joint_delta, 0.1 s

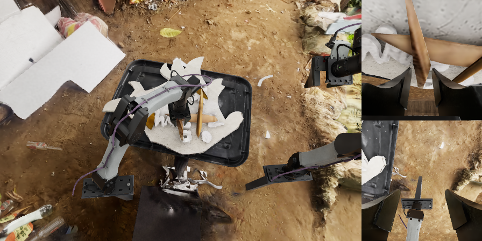R joints -12 86 109 -87 -6 -10, 274 -446 307, 45 2 -89, -1 -100 -2, 87. L joints -48 128 107 -69 0 -52, 256 78 59, 0 0 -100, 8 -100 0, 40. Camera -137 146 910, 43 -8 -90, -8 -100 5

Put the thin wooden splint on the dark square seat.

L501510512492500506494
